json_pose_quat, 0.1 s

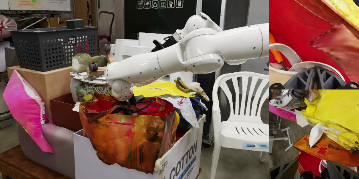R 551 91 554, 69 20 -70, -65 -26 -71, 39. L 590 194 346, 15 -58 -80, -64 -67 37, 7. Camera 49 1031 764, 51 -81 -29, -85 -53 -1
{"right": {"position": [0.551, 0.091, 0.554], "rotation": [0.303, -0.755, 0.528, -0.243], "gripper": 0.039}, "left": {"position": [0.590, 0.194, 0.346], "rotation": [0.264, 0.898, -0.307, 0.173], "gripper": 0.007}}

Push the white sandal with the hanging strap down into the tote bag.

{"right": {"gripper": 0.040}, "left": {"position": [0.589, 0.198, 0.344], "rotation": [0.265, 0.900, -0.301, 0.173]}}
